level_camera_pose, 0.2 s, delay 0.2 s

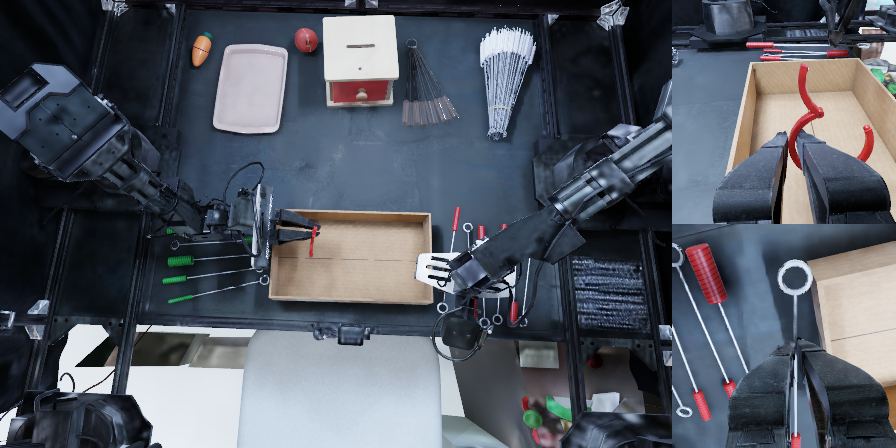R 196 745 81, -2 100 -4, -98 -1 20, 0. L -47 737 176, 99 9 -4, -4 -1 -100, 5. Camera 831, -1 97 25, 100 1 0
R549686270498600496402499520000 L488684294599509496496499400005

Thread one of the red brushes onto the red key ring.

R519671280479597491442495582000 L488684294599510496496499400000
